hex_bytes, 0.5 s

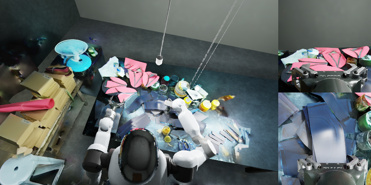R 264 1264 613, -17 90 41, 29 -35 89, 95. L -168 1146 646, 22 24 95, 97 2 -23, 102. Camera 1346, 1 86 52, 100 -1 0

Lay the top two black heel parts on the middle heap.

7E97F783E7F37FC7FF2CC800800800800800800000
